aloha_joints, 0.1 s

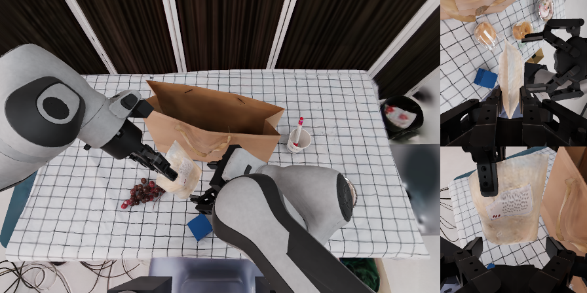R joints 30 -31 3 -164 76 152 -137, 343 17 272, 24 68 -70, 90 -43 -11, 85. L joints 2 -18 -4 -139 -36 98 -5, 354 97 316, -31 -56 -77, -38 -67 64, 20. Camera 203 -24 842, 38 0 -93, 0 -100 0
[0.041, -0.315, -0.077, -2.427, -0.634, 1.713, -0.081, 0.24, 0.530, -0.537, 0.057, -2.857, 1.325, 2.652, -2.399, 1.00]

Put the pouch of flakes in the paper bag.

[0.053, -0.285, -0.077, -2.341, -0.615, 1.690, -0.136, 0.00, 0.461, -0.591, 0.264, -2.943, 1.091, 2.708, -1.946, 1.00]
